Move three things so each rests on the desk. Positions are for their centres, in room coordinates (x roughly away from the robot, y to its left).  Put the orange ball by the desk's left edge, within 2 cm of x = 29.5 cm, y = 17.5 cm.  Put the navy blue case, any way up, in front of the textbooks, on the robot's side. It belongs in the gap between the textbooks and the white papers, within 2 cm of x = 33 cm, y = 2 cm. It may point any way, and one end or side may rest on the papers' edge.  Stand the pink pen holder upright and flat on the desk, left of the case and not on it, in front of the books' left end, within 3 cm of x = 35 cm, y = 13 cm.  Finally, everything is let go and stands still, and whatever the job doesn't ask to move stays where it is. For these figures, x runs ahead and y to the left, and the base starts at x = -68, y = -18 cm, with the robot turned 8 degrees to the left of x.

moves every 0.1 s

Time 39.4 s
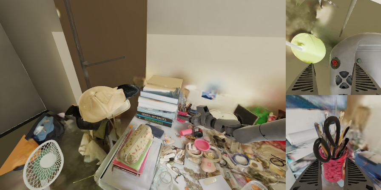C532 R573645423458541581589499546078e616556289 L440730279499598518600500502119e433600198 E500530

R504473498
R506470496
R505474497e511489486
R504479499e508494488
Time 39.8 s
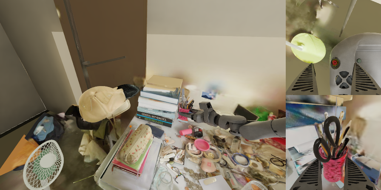C532 R574637421458541581589499546078e620551285 L440730279499598518600500502119e433600198 E500530

R504489500
R502494502
R500495503
R500496502
R500496502
R500496503
R500496503
R500496502
R499496502
R499496502
R499496502
R499496502
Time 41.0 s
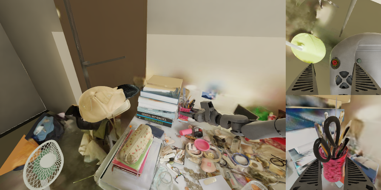C532 R575636421459541581589499546078e621550283 L440730279499598518600500502119e433600198 E500530

R499496502
R499497502
R500498501
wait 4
R497499493500499500500
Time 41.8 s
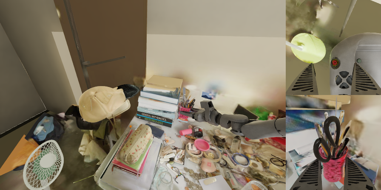C532 R574635421458540581589499546078e622550283 L440730279499598518600500502119e433600198 E500530

R495499486500498500500
R493499471500496501500
R490497460500495501500
R488496453500494501500
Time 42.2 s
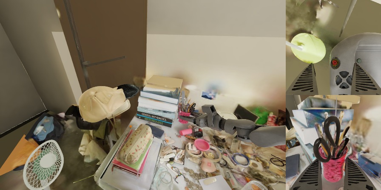C532 R570636407452541578585500553078e625547275 L440730279499598518600500502119e433600198 E500530

R488493452501494501500
R487494455501494501500
R485495459500494501500
R479496468500494501500
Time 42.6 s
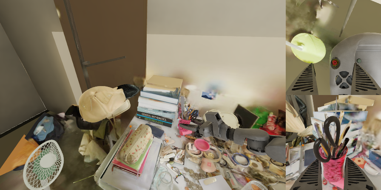C532 R563634388444541573579500561078e629546264 L440730279499598518600500502119e433600198 E500530

R475499474500495500500
R470503485500495500500
R467505494500496500500
R459507502500496501500
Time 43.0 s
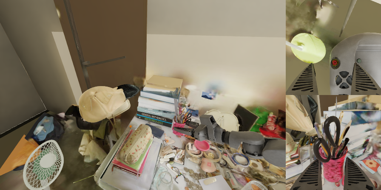C532 R551635384440540569575499566078e628546266 L440730279499598518600500502119e433600198 E500530

R454507508500495501500
R452510512499495500500
R452511514499496500500
R451511514499496500500
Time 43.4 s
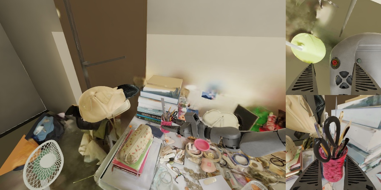C532 R535637389437540566572499569078e624547278 L440730279499598518600500502119e433600198 E500530

R452513514499495500500
R454512515499496500500
R456512514499497500500
R458510514e479517521
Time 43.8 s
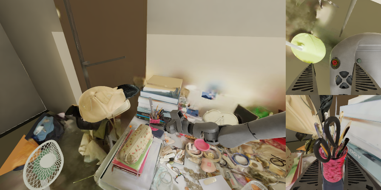C532 R514639397433539563568499573078e615552292 L440730279499598518600500502119e433600198 E500530

R460509515e479518518
R464513513
R464511513
R463508515
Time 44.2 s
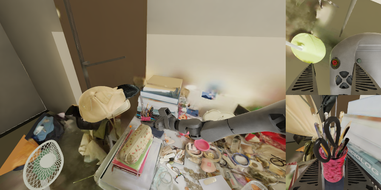C532 R500641404433540563568499573078e605557300 L440730279499598518600500502119e433600198 E500530

R464508515
R470508513
R475508511
R482509508
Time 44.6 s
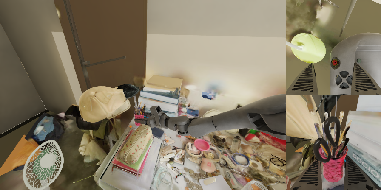C532 R490642410433540563568499573078e597561305 L440730279499598518600500502119e433600198 E500530

R486510505e487514501
R491511503e491514499
R496515499
R498513498
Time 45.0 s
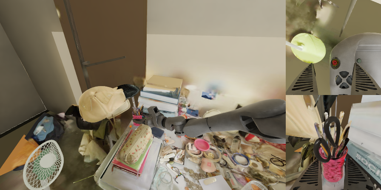C532 R487646413433540563568499573078e593565305 L440730279499598518600500502119e433600198 E500530

R497509497
R497506498
R497504498
R497502499
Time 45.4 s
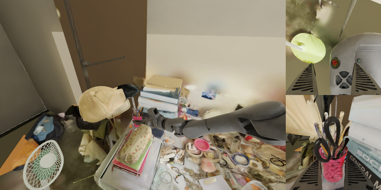C532 R487648412433541563568499573078e592567305 L440730279499598518600500502119e433600198 E500530

R497501498
R497500498500499501516
R497500498500499501516
R498501499500500500511
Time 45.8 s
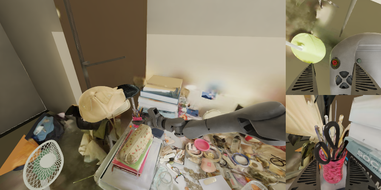C532 R486648412433540562568499574091e592567305 L440730279499598518600500502119e433600198 E500530

R498502498
R498502498
R499502498
R499502499
R499502499
R499502499
R499502499
R499502499
R499502499
R500502499
R500502499
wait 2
R500502499
hold
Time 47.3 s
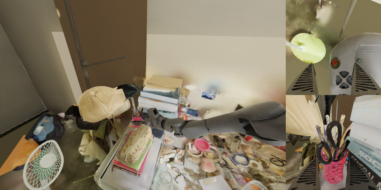C532 R486648412433540562568499574092e592567305 L440730279499598518600500502119e433600198 E500530

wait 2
R503499497
R506497495
R513492490
R519489486
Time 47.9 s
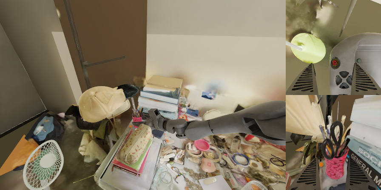C532 R488647408433541562568500574092e596565303 L440730279499598518600500502119e433600198 E500530

R525483484
R529479483500499500500
R536473483500498500500
R541469482499496499500
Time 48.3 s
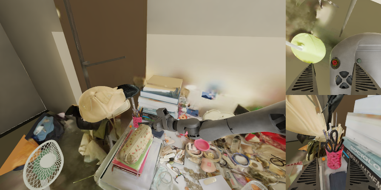C532 R500640399431542559565500576092e608557297 L440730279499598518600500502119e433600198 E500530

R543468483499496499500e536478469
R542467485500497499500e533482465
R534478488500498499500
R524484493
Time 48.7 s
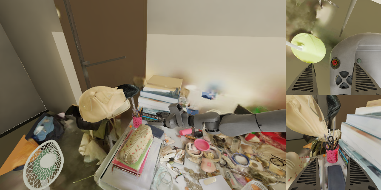C532 R513630393429543556561500579092e619550287 L440730279499598518600500502119e433600198 E500530

R512492496
R504496499
hold
hold
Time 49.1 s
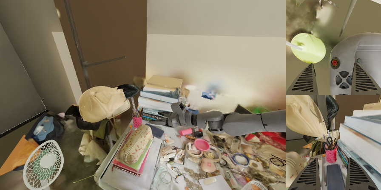C532 R515628393429543556562499579092e620549285 L440730279499598518600500502119e433600198 E500530

hold
hold
hold
hold
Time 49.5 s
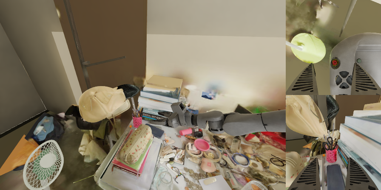C532 R515628393429543556561499579092e621548285 L440730279499598518600500502119e433600198 E500530

hold
hold
hold
hold
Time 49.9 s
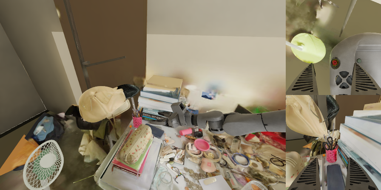C532 R515628393429543556561499579092e621548285 L440730279499598518600500502119e433600198 E500530

hold
hold
hold
hold
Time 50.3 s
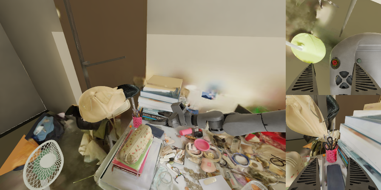C532 R515628393429543556561499579092e621548285 L440730279499598518600500502119e433600198 E500530

done
